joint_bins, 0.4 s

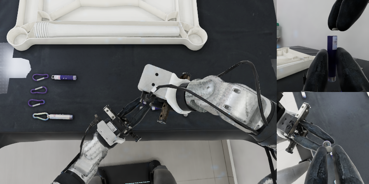R joints -88 -71 47 -20 79 70 19, 278 -66 174, 23 52 -82, 91 -41 -1, 7. L joints -31 17 -42 22 -29 -45 -18, 277 -49 132, 55 -76 35, -81 -58 1, 12. Camera 149 -8 719, 26 -5 -96, -11 -99 3

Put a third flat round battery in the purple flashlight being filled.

129 131 129 129 128 127 125 11 128 128 128 128 128 128 128 0
